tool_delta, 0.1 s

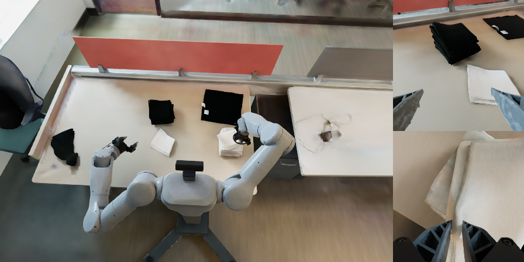R 289 1259 590, -1 100 0, -50 0 86, 9. L -413 1211 570, 35 58 74, 91 0 -42, 83. Camera 1414, 0 88 47, 100 0 0

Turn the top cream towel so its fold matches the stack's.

R492502501500500483491
